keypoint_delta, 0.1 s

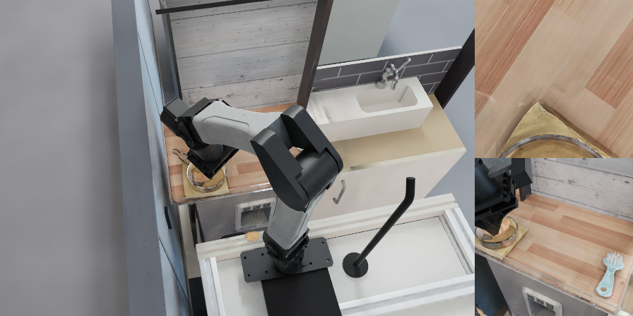R -67 858 481, 18 94 30, 72 8 -69, 24. Camera 903, 1 85 52, 100 -1 0

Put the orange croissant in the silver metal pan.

R501514498522503480488498513
